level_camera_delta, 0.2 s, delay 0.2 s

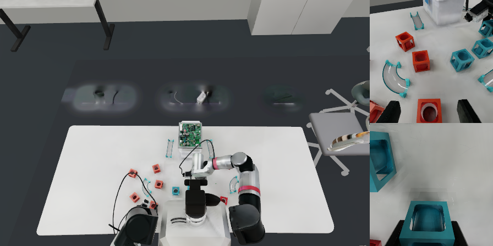R 91 1372 396, 17 99 -1, 4 0 100, 45. L -230 1309 216, 31 53 79, 93 0 -37, 67. Camera 1425, -2 86 51, 100 2 0

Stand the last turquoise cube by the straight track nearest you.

R523504419499498498487 L500500500500500500501
